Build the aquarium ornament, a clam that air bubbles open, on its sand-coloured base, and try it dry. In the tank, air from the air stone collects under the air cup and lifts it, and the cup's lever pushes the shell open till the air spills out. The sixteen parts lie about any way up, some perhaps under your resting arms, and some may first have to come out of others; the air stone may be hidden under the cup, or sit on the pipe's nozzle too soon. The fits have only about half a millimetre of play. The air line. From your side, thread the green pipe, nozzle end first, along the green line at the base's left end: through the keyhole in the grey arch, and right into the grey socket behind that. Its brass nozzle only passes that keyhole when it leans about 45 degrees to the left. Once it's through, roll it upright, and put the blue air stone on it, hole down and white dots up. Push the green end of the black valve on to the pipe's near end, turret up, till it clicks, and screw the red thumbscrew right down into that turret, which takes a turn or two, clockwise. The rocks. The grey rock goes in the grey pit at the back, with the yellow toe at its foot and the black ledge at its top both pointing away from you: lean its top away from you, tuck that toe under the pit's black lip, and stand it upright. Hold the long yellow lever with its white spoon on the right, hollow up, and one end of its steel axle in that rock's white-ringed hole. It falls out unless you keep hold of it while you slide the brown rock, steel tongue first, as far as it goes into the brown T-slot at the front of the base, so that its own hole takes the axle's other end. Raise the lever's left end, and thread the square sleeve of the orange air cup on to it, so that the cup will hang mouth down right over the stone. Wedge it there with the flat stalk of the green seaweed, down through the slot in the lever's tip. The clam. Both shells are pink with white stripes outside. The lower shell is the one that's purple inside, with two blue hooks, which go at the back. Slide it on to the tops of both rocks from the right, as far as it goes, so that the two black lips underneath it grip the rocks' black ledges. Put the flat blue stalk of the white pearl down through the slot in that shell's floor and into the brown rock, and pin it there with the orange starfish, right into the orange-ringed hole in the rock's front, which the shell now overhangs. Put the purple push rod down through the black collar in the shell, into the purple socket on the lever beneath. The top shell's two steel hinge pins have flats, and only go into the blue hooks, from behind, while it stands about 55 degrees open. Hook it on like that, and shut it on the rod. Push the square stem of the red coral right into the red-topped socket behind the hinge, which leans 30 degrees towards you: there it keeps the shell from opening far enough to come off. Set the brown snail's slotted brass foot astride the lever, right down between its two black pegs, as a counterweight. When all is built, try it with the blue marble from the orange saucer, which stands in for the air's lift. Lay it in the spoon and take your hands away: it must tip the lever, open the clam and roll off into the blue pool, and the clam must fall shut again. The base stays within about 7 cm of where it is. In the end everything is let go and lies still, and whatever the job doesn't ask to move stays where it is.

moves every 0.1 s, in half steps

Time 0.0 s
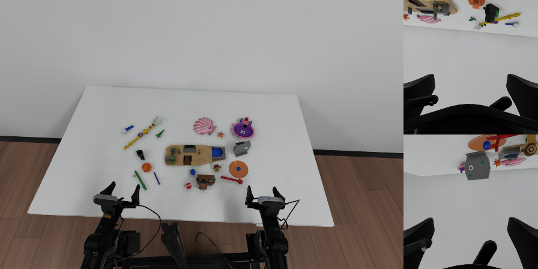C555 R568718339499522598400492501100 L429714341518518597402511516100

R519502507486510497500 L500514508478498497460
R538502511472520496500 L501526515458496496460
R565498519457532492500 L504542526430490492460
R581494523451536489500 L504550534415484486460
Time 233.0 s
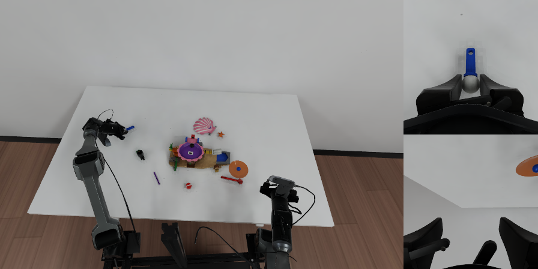C555 R586719344528557577405505531077 L402751434535582546564516425024

L609368464516554547500
L611376456517556549500
L608384453519558550500
L606390453521558550500
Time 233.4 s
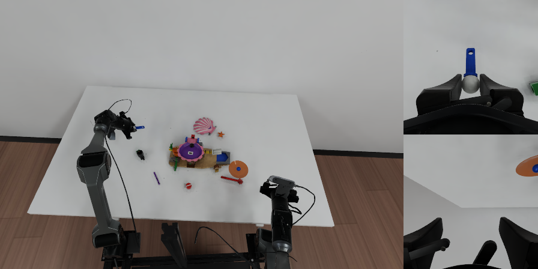C555 R586719344528557577405505531077 L417737427527587541534532412024

L605394455523560551500
L608400453525562551500
L609406454525564551500
L612414452525564551500
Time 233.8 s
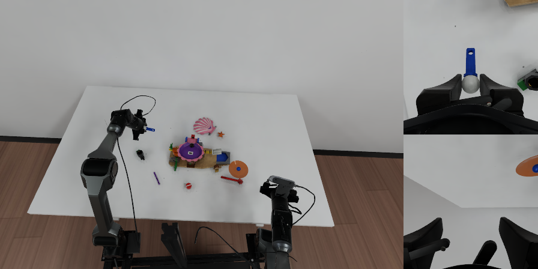C555 R586719344528557577405505531077 L437724418515589542485544412024

L612420452527566552500
L612430450527568550500
L615436449527570550500
L615444449526570547500
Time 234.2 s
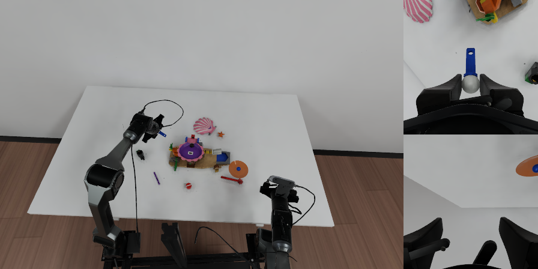C555 R586719344528557577405505531077 L455718409507588547440541432024

L617450447526570547500
L617460447526570547500
L618468446526570547500
L613476447526570545500
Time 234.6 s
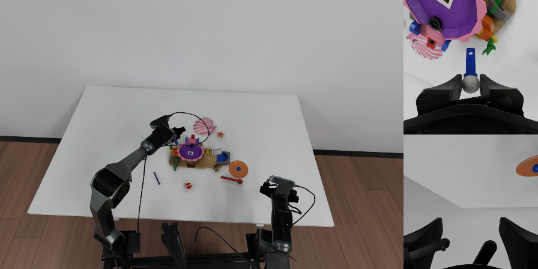C555 R586719344528557577405505531077 L473717400503584554409524468024

L611482448525568543500
L597484453524560537500
L588488457521552532500
L562504471515536522500
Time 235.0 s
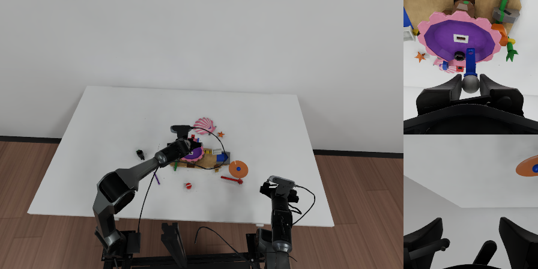C555 R586719344528557577405505531077 L489718392505579561400504503024

L543516481511522513500
L525508491507510504500
L515494497
L511488498
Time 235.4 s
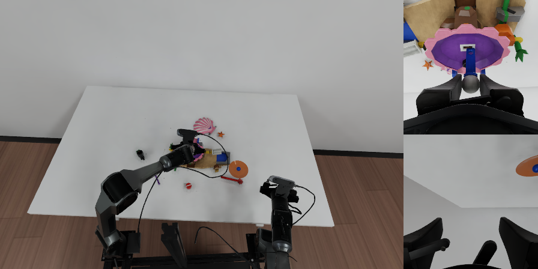C555 R586719344528557577405505531077 L492721391505577564401497511024

L509488498499498494500
L509490496499498494500
L509488496
L507490497
L507490497
L507490497
L504490499
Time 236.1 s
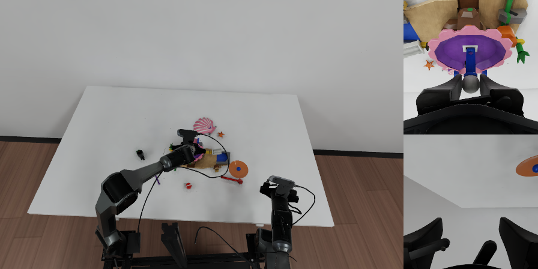C555 R586719344528557577405505531077 L493721390506577563401499511024

L502490500
L500492502
L498494501
L498494501
L498494501
L498494501
L498496501
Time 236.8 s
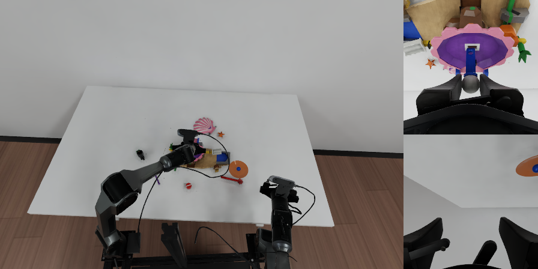C555 R586719344528557577405505531076 L493720390507577563401500511024

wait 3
L498502501
L498502501502500500500
L498508501
L498514501
L500522500
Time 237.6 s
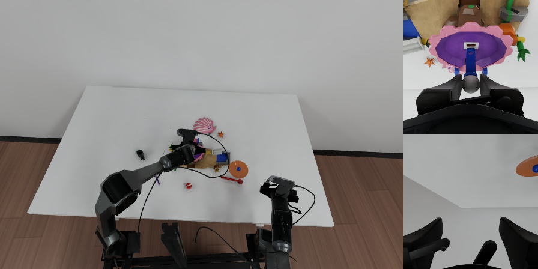C555 R586719344528557577405505531076 L493720391507576564401500510024

L502526499500500500500
L502522499
L503520497
L503520497
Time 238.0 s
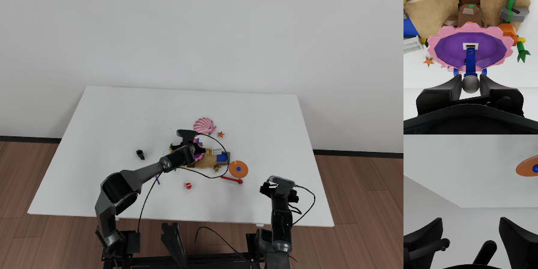C555 R586719344528557577405505531076 L492721391507576565400501509024

L505518497
L505518497
L505518497
L503516497
L503516497
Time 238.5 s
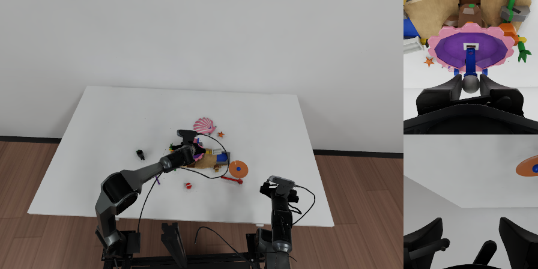C555 R586719344528557577405505531076 L493721391507575565400500510024

L501514496
L501514496
L501514496
L499510496
L499506496
L497502497
L494498501
L495498497497506503500
L493498494498508501500
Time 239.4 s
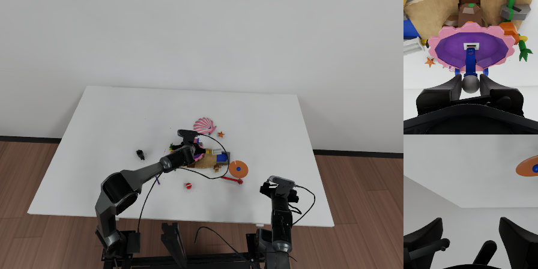C555 R586719344528557577405505531076 L493721391508575565401499512024

L494500492498510501500
L492500490498510500500
L491500494496490499500
L488502497496470499500
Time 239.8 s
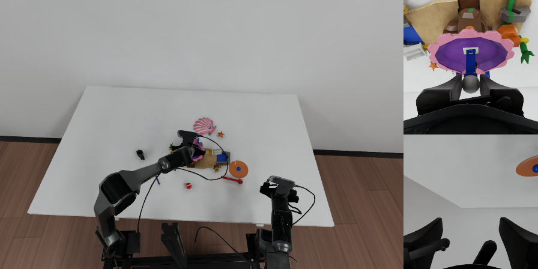C555 R586719344528557577405505531076 L493723390509576564401500514024

L488492505498472500500
L491482510500482500500
L490482514502490500500
L490482516502492500500
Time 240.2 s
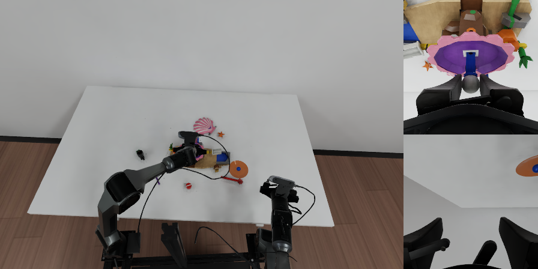C555 R586719344528557577405505531076 L493724390504577564400499507024

L495482511502502499500
L498482508502510499500
L497482505502518499500
L499482504502522499500
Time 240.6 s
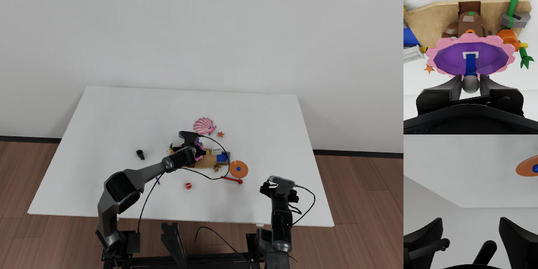C555 R586719344528557577405505531076 L493725390507578563401498513024

L498478501503508497500
L496476499503492497500
L494476501503486495500
L496478501505488497500
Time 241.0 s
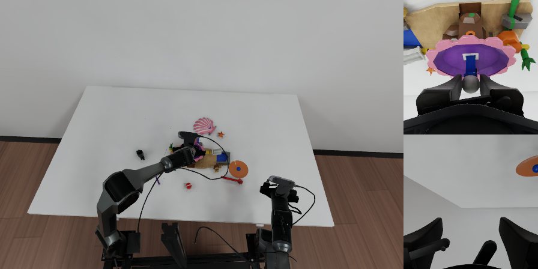C555 R586719344528557577405505531076 L493725390508578563401500512024

L500480502505492497500
L500482502504494499500
L500482502
L500480502
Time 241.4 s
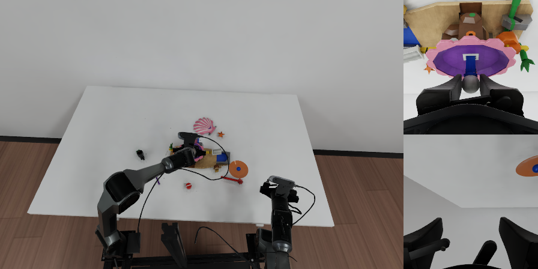C555 R586719344528557577405505531076 L493726390506577563401500510024

L500480502
L500480502
L499480504
L501482504
